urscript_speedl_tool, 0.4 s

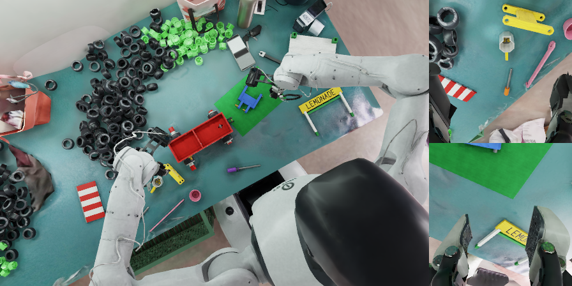R 241 1108 265, -1 100 1, 35 -1 94, 58. L -219 1009 -32, 0 100 0, 85 0 -53, 102. Camera 1265, 0 100 4, 100 0 0

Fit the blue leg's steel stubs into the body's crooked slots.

speedl(in_tool([0.092, -0.059, 0.082, 0.00, 0.00, 0.26]), a=5) # right
rq_move(132) # right
speedl(in_tool([0.000, 0.000, 0.000, 0.00, 0.00, 0.00]), a=5) # left
rq_move(36) # left
